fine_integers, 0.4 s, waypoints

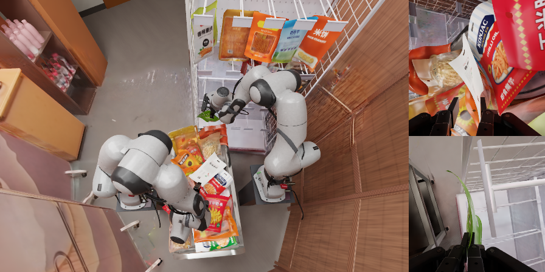R 495 -89 70, 19 14 -97, 95 -26 15, 4. L -40 25 119, 76 -29 -58, -57 15 -81, 33. Camera -244 9 1275, 42 -3 -91, -5 -100 1
49520,-8929,6960,24610,19002,3738,377,-3956,2455,11905,-14386,19546,-10521,3305

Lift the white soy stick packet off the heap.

52369,-8816,6534,24430,19207,3957,0,-2412,1073,8773,-14615,19527,-10724,3245
